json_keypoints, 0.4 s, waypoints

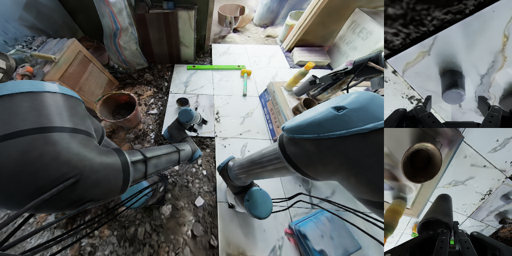R 531 -540 374, 36 37 -85, -53 84 14, 8. L 467 -9 76, 45 -22 -87, 44 90 0, 82. Camera 80 14 758, 42 4 -91, 6 -100 -1
{"right": {"points": [488.1, -584.9, 476.0, 538.7, -551.6, 371.5, 524.0, -528.3, 375.5]}, "left": {"points": [413.4, 17.4, 180.3, 489.5, 36.7, 76.1, 444.3, -55.1, 76.3]}}

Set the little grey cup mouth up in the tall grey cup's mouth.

{"right": {"points": [425.8, -650.9, 462.6, 486.7, -627.4, 361.4, 473.4, -612.7, 358.8]}, "left": {"points": [413.5, 17.3, 180.4, 489.5, 36.5, 76.2, 444.3, -55.3, 76.5]}}
